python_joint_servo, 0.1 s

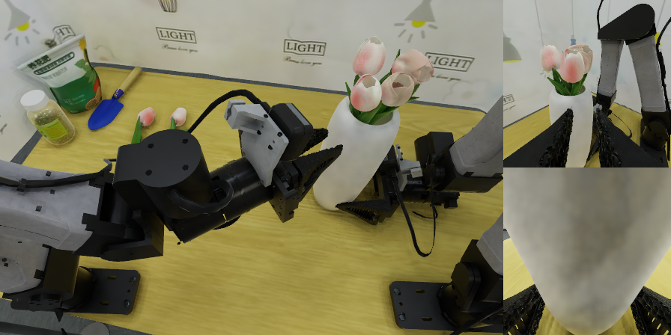R joints -2 114 23 13 -87 -78, 204 -148 39, 4 100 -6, 100 -4 0, 87. L joints -79 74 30 46 -21 0, 131 -71 257, 51 -86 2, -86 -51 1, 28. Camera -90 -1 544, 55 5 -84, 5 -100 -3
right.servo_j([-0.035, 1.982, 0.398, 0.218, -1.526, -1.361])
right.gripper.move(0.087)
left.servo_j([-1.381, 1.299, 0.525, 0.803, -0.362, 0.009])
left.gripper.move(0.028)

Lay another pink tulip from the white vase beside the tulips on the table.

right.servo_j([-0.034, 1.980, 0.396, 0.223, -1.547, -1.361])
right.gripper.move(0.081)
left.servo_j([-1.370, 1.296, 0.529, 0.815, -0.394, 0.026])
